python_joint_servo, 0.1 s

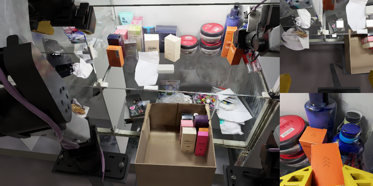R joints -1 100 49 26 -8 -4, 481 -214 124, 90 13 -42, 14 -99 0, 29. L joints 22 64 90 -90 9 18, 197 278 305, 47 1 -88, 2 -100 0, 94. Camera -243 5 552, 68 18 -71, 16 -98 -8
right.servo_j([-0.018, 1.747, 0.852, 0.453, -0.147, -0.072])
right.gripper.move(0.029)
left.servo_j([0.379, 1.110, 1.568, -1.567, 0.163, 0.320])
left.gripper.move(0.094)

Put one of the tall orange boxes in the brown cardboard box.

right.servo_j([-0.034, 1.630, 0.738, 0.607, -0.172, -0.060])
right.gripper.move(0.023)
